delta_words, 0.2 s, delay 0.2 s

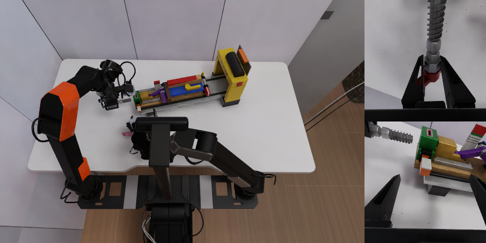R -149 821 454, -20 14 97, 94 -26 23, 96. L -275 809 505, -4 97 24, 25 24 -94, 22. Camera 896, 2 89 46, 100 -2 0

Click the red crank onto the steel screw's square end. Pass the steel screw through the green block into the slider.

R right 0 tipaway 0 open 1 L right 2 down 1 away 4 tipleft 1 close 22
